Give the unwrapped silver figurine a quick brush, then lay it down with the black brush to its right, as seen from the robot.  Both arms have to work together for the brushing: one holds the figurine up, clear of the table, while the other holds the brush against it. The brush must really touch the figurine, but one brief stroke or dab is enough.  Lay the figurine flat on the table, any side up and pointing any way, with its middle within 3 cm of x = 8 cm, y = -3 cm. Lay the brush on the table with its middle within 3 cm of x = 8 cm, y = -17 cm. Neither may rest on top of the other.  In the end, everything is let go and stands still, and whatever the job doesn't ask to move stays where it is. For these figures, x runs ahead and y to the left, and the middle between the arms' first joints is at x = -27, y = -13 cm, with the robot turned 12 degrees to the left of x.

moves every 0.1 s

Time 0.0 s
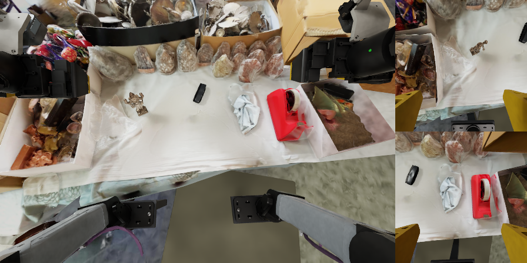C568 R568566311499588548600500501093 L430568302498588547600501502093

R489509504500502500477 L503509503504498501500
R478519509501503500477 L507518505507496502500
R470525512502505500488 L509523506511494503500
R479512511505506499500 L506508508513494504500
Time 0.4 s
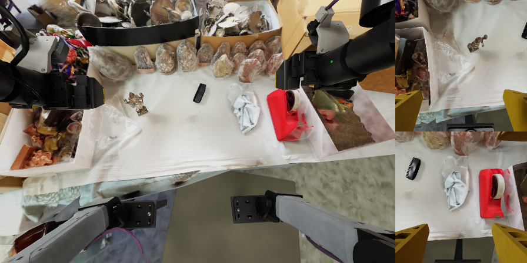C568 R561576313498591542600501502071 L434578301499589546600500503093

R483505513509509498500 L502503512517492504500
R482506515510510498500 L501505516518491505500
R474514515508509498500 L504514514518490505500
R482508513507509499500 L502506513515491504500
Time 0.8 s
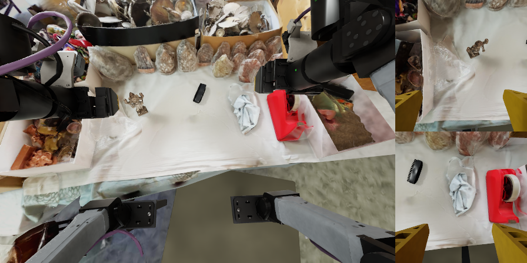C568 R552582315501590544600500498071 L437585302494584554600503507093

R483508515508510499500 L500503515517490504500
R481512517508510499500 L500503517519489504500
R474520518506509499500 L503510515519489504500
R481514516505508499500 L500502513517491503500
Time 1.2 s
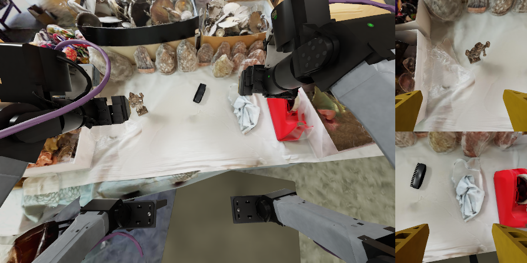C568 R544588318504588547600499494071 L440593304488578561599506513093

R481515518506510499500 L500500516518490503500
R479517519506510499500 L501501517520489504500
R473522519506510499500 L504508515520489504500
R481517516505508499500 L500501513518490503500
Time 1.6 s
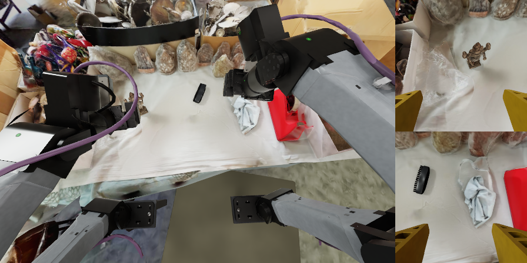C568 R536596322507588548599499489071 L443601306482572567598508517093

R481516516506509499500 L498498515519489502500
R479516518506509499500 L500497517521488502500
R472522519505509499500 L504505515521489503500
R479519515504508499500 L501500513519490502500
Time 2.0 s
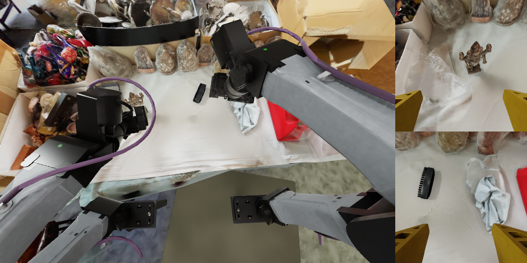C568 R528603325510587548599498484071 L445608308476564573597510523093

R480517515505508499500 L500499515519489501500
R478516516506509499500 L501501517520488501500
R472522517506509499500 L504509516520488502500
R478516515505507499500 L501504512517489501500
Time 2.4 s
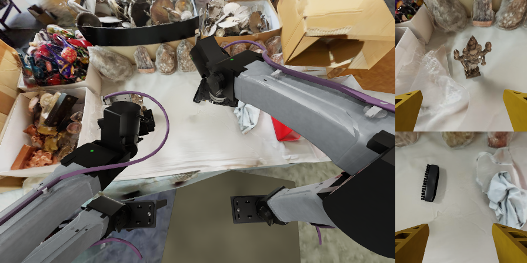C568 R520612328513587548598497479071 L447615310470556578595511529093

R477512517507508500500 L501500513519489501500
R475509520508509500500 L503498515522489500500
R469513522508508500500 L505505513521489501500
R474509519507507500500 L502501511518490500500
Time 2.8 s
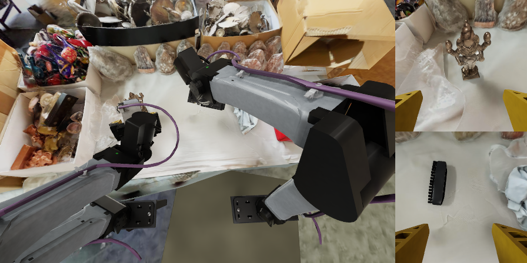C568 R512620331516586548597497474071 L449623312464547581593512535093

R479506517507507500500 L501493512519490499500
R482501517507507500500 L501490512520490498500
R482501516507506499500 L501495508517491499500
R484502513506505499500 L500496505514492499500
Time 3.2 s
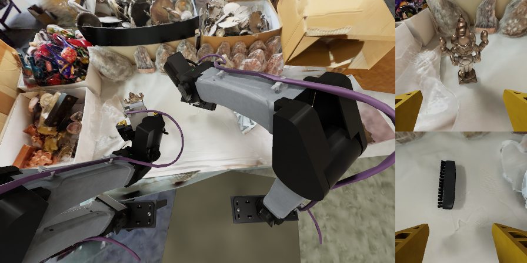C568 R507624334517585549595498470071 L451626314460538583591510540093

R487501511505504499500 L499492505514492498500
R490499511505504499500 L499491505512493498500
R490498511505503499500 L499494503510494499500
R490498510505503498500 L499495501509494499500
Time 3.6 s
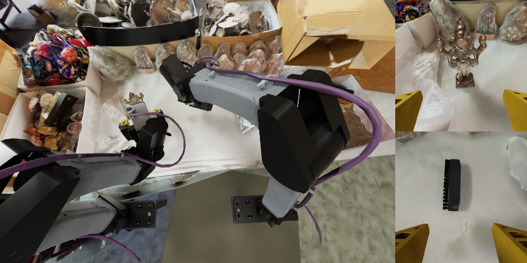C568 R504626335518585549595498468071 L452626316457532585590506543093

R490499509505503498500 L499497501508495499500
R490499509505503498500 L498498500508495499500
R493498508504503498500 L497497500507495500500
R495496507504502498500 L497495499506495500500
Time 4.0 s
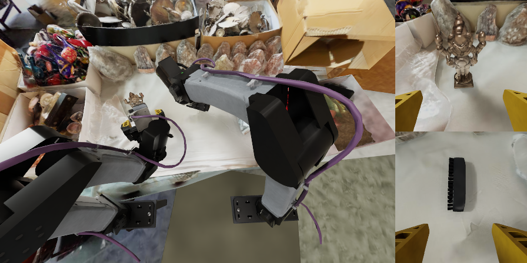C568 R502628336519585550594498467071 L452627317456529585589505545093

R497494506504502498500 L497493499505496500500
R497494506504501498500 L497493499504496500500
R497494506504501498500 L497495499503497500500
R497494505504501498500 L497495498503497500500
R497494505504501498500 L497495498503497500500
R498494505504501498500 L497495498503497500500
R498494505504501498500 L497495498503497500500
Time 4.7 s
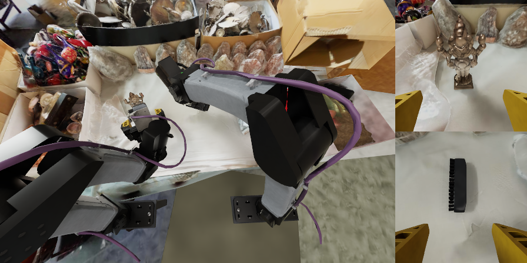C568 R502628336519585550594499467071 L452627317456528585589504545093

R498494505504501498500 L497495498503497500500
R498494504503501498500 L497496499503497500500
R498494504503501498500 L498497499502498500500
R498494504503501497500 L499498500
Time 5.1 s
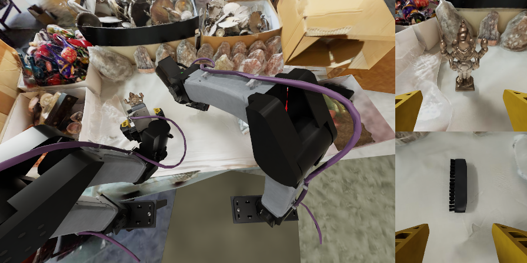C568 R502628336519584550594499467071 L451626316454526585588503547093

R498494504503501497500
R498494504503501497500
R498494504503501498500
R498494504503501498500
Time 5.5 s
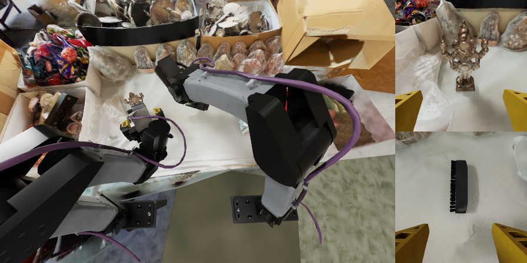C568 R501627337519584551594499466071 L451625316454526585588503547093

R499496503502501498500
R500497503502501498500
R500497502502501498500
R500497502502501498500
R500497502
R499497502
R499497502
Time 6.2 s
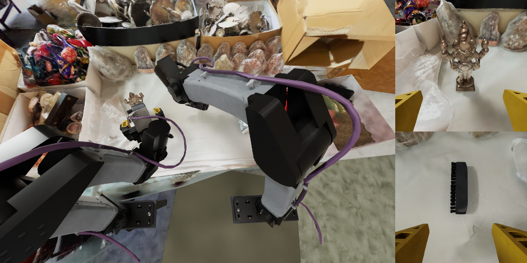C568 R501627337519583552594499466071 L451625316453526585588503547093

R499498502
R500499502
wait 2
R502510509 L494504513
R504520515 L489508524
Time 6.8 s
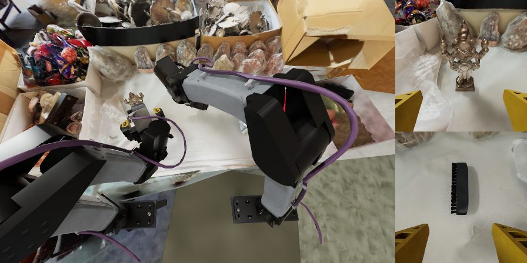C568 R501628337520583552594499466071 L450627317452526584587503548093

R506526518 L488510532
R505518516 L495503528501502499500
R507514516 L500499527503505498500
R507512514 L501499525502505498500
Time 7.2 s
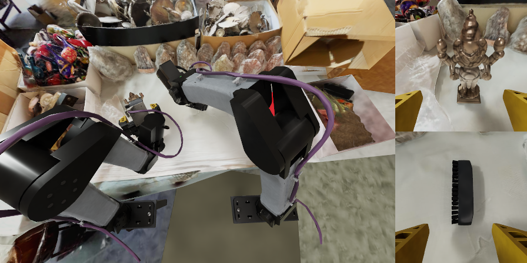C568 R501634341520583552594499465071 L446629323450526583586503551093

R507515513 L498502524501504499500
R507515511 L499502523500504500500
R507514510 L500501520500505500500
R506512508 L500502518500505500500
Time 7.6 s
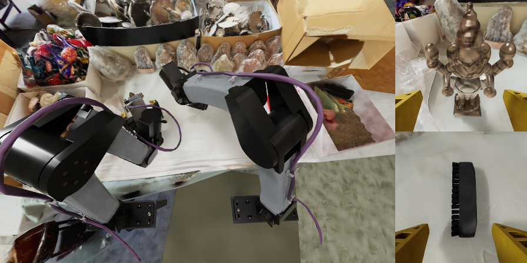C568 R502638344521582553594499465071 L445631328450526583586502551093

R506511508 L500501516500505500500
R506511507 L500502516500504500500
R507511508 L500501517500504500500
R506510507 L501500515500504500500
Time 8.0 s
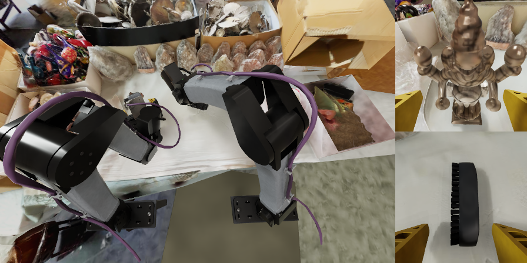C568 R503640345521582553594499465071 L444631330450526583586502551093

R505507505 L501500512500504500500
R504505503 L502500509500504500500
R504504503 L502500508500504500500
R504504503 L502500508500504500500
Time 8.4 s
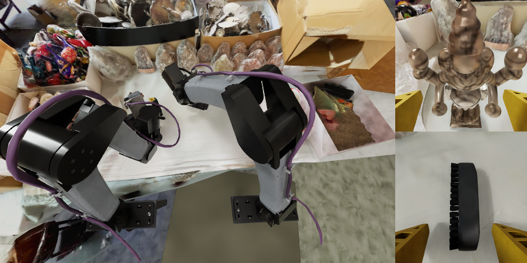C568 R503640345521582553594499465071 L444631331451526583586502550093

R504504503 L502500508500504500500
R504504502 L502500508499503500500
R504504502 L501500507499503500500
R504504502 L501500507499503500500
R504504502 L501500507499503500500
R504504502 L501501507499503500500
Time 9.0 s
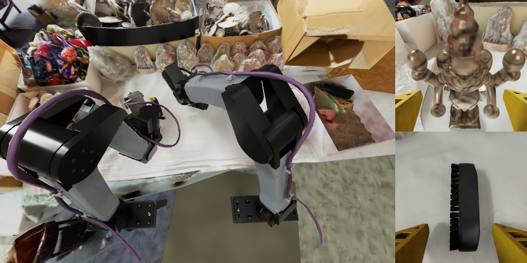C568 R503640346521582553594499465071 L444631331451526583587502550093

R504504502 L501500507499503500500
R503504501 L501501506499503500500
R501504499 L502501505499503501500
R500503498 L502501505
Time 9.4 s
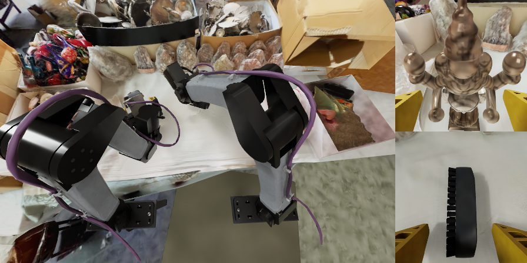C568 R504641347521582553594498465071 L444631332452526584587501550093

R499503498 L501501504
R499503498 L501501504
R499503498 L501501504
R499503498 L501501504
R500503498 L501501504
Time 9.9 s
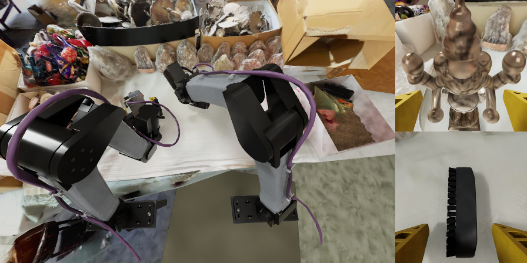C568 R504641347521582553594498465071 L444631332452526584587502549093

R499503498 L502500504
R500503498 L502499504
R500503498 L501499503
R500503498
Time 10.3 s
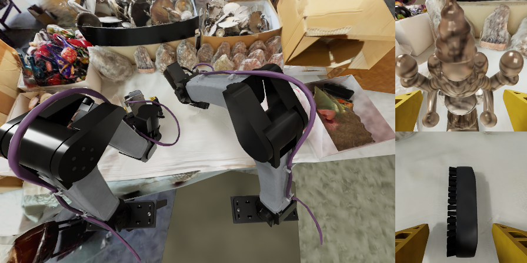C568 R504641347521582553594499466071 L444632333453526584588503548093

R500503498
R500503498
R500503498
R501502498
R501502498
R501502498
R501502498499501500494 L501499500500500500494
R501502498499501500494 L500500500500500500494
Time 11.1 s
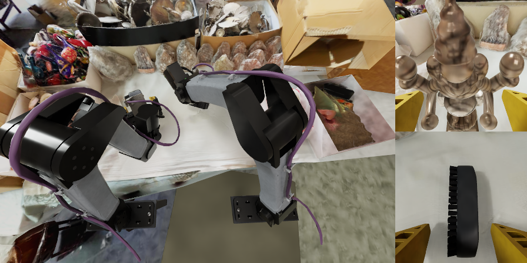C568 R504641346520582553594499466067 L444632333453526585588502548089

R501502498499501500488 L500500500500500500488
R501502499499501500488 L500500500500500500488
R501501499499501500488 L500500500500500500488
R501501499499501500488 L500500500500500500488
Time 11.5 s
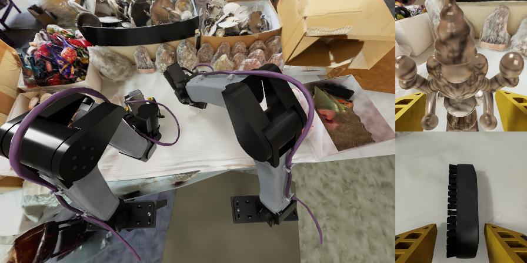C568 R504642346521582553594498466049 L444631333454526585588502548071

R501500499500501500488 L500500500500500500488
R501499499500501500488 L500500500500500500488
R501499499500501500488 L500500500500500500488
R501499499500501500488 L500500500500500500488
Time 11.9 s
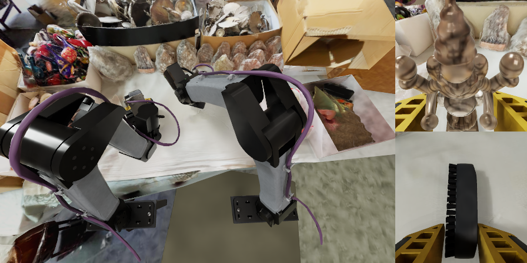C568 R504642346521583553594498466032 L444631333454526585588502548053

R501499499500501500488 L500500500500500500488
R501499499500501500488 L500500500500500500488
R501499499500500500488 L501500500500500500488
R501499499500500500494 L501500500500500500488
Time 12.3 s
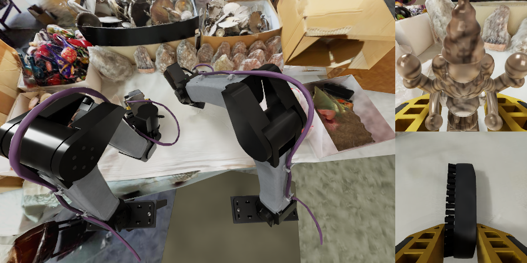C568 R504642346521583553594498466030 L444631333453526585588502548043

R501499499500500500494 L501500500500500500494
R501499499500500500494 L501500500500500500494
R501499499500500500504 L501500500500500500494
L501500500500500500504
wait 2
R500484494 L501484500
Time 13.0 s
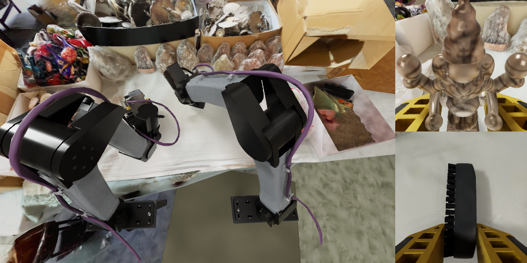C568 R504642346520582553594498466030 L444631333453526585588502548043

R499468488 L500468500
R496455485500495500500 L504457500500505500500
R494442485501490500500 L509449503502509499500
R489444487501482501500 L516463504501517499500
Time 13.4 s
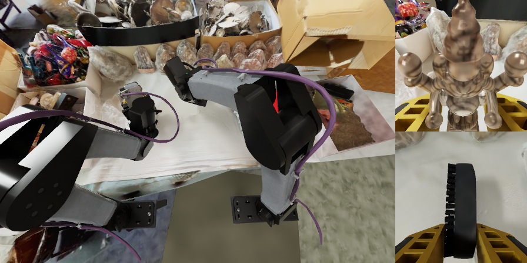C568 R504632344519583553595499468030 L446620334458525587590501543040

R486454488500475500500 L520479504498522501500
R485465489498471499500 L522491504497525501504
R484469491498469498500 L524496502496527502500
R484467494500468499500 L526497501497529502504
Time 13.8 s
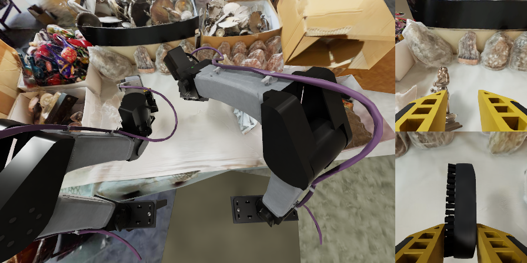C568 R501624341506584554600497493030 L451616337478525594597500523031

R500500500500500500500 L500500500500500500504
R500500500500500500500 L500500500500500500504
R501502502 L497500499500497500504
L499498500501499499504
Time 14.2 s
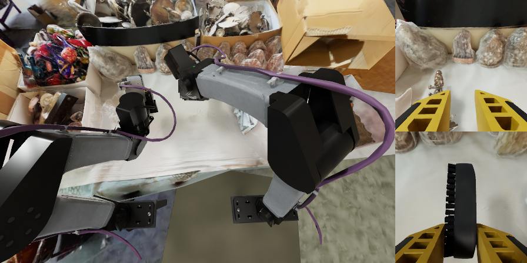C568 R501623340504585553600498497030 L452616337481526595598501519023

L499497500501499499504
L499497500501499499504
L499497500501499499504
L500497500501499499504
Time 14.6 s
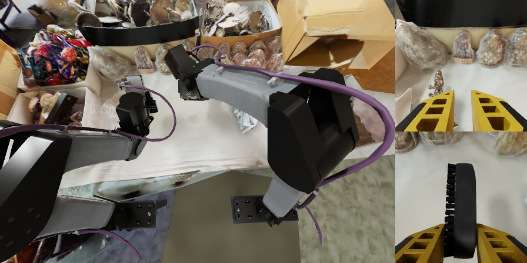C568 R501623340504585553600498497030 L452616337481526595598501519014

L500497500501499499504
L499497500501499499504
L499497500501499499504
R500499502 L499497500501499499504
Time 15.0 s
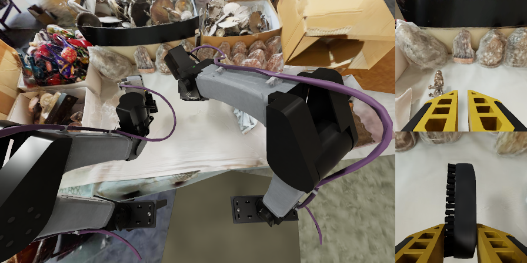C568 R501624340504585553600497497030 L452616337481526595598501519005

R500498502 L499497500501499499504
R500498502 L500497500501499499504
R500497502 L499498500501499499504
R500497502 L499498500501499499504
